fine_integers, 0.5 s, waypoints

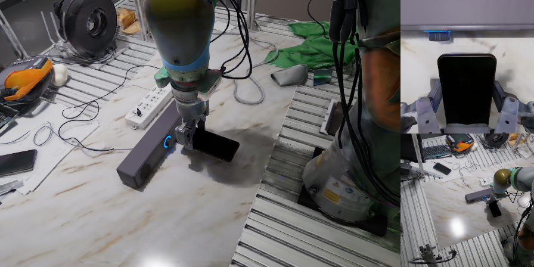R 403 50 47, -2 0 -100, 1 -100 0, 73. Camera 118 495 654, 34 -57 -74, -88 -47 -5
40320,4963,4654,31407,153,-331,7279

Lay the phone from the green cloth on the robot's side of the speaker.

39792,4969,687,31391,230,-531,3294
